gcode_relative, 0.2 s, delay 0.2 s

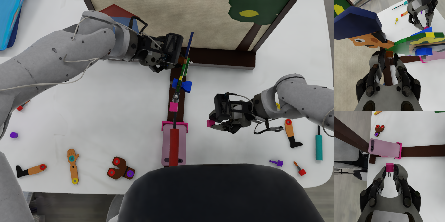R 313 -108 156, -22 76 -61, 96 5 -29, 20. L 475 3 262, -2 -82 -57, -94 21 -27, 19. Camera 193 31 1072, 17 0 -99, 1 -100 0

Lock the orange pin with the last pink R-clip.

T1 G91 G1 X17.0 Y8.8 Z13.8 A3.3 B4.3 C-5.6 S0.0
T2 G91 G1 X0.0 Y0.0 Z0.0 A0.0 B0.0 C0.0 S0.0
